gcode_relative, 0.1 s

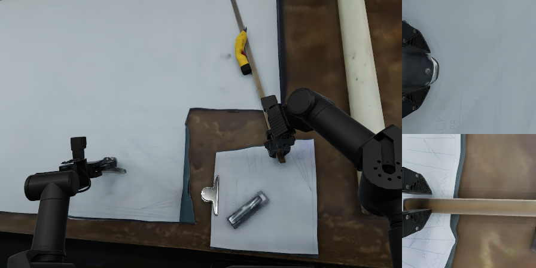R 499 -37 36, -2 0 -100, 28 -96 -1, 24. L 445 637 28, 48 4 -87, 9 -100 0, 52. Camera 151 3 990, 39 24 -89, 10 -97 -22

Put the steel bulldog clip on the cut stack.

T1 G91 G1 X1.7 Y-3.1 Z0.0 A-0.3 B0.2 C3.2 S0.0
T2 G91 G1 X0.0 Y0.0 Z0.0 A0.0 B0.0 C0.0 S10.2
